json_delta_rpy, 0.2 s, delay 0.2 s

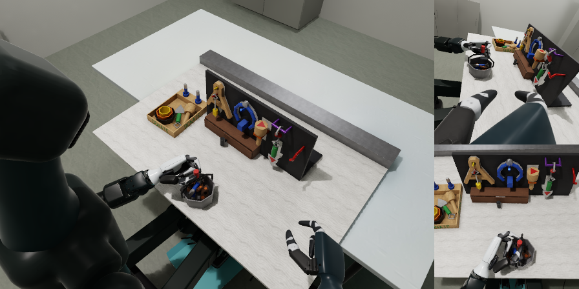R 379 -352 257, 30 89 -33, 94 -22 26, 26, tips -6 69 200, 0 113 197, -12 80 139, -35 88 135, -57 99 133. L 376 -23 152, 0 -96 28, 98 6 21, 13, tips -15 90 186, -7 157 172, 5 111 123, 28 117 119, 51 127 115. Camera 28 -422 942, 47 43 -77, 67 -74 0

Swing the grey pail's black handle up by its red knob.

{"right": {"grip": 0.31}, "left": {"position": {"x": -0.1, "y": 0.3, "z": -0.4}, "grip": 0.42, "thumb": {"thumb_x": -1.0, "thumb_y": -9.9, "thumb_z": -3.1}, "index": {"index_x": -0.1, "index_y": 6.9, "index_z": 0.9}}}
